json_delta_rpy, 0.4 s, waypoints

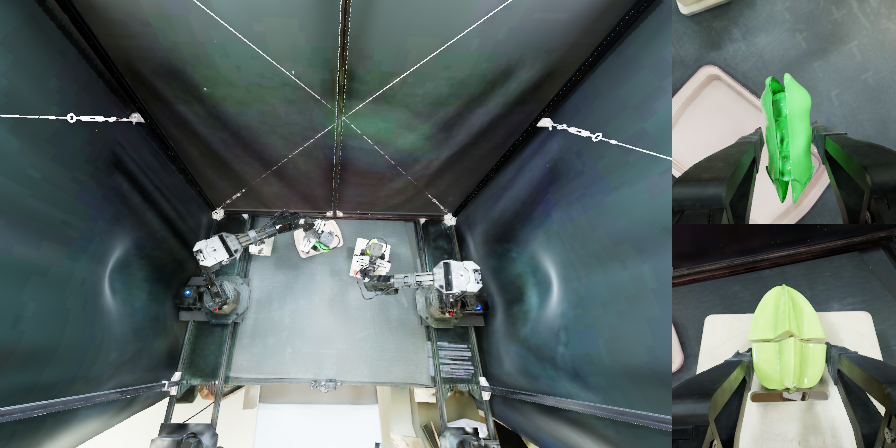R 199 -167 135, 83 -19 -53, -21 -98 1, 46. L 218 59 123, -14 -38 -92, -89 46 -5, 33. Camera -218 15 1241, 44 -2 -90, 2 -100 3

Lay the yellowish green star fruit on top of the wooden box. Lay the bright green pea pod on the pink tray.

{"right": {"rotation": {"roll": 0.0, "pitch": -0.1, "yaw": -0.1}, "grip": 0.65}, "left": {"position": {"x": 69.3, "y": 12.6, "z": -47.1}, "rotation": {"roll": 3.5, "pitch": 1.4, "yaw": 2.3}, "grip": 0.44}}
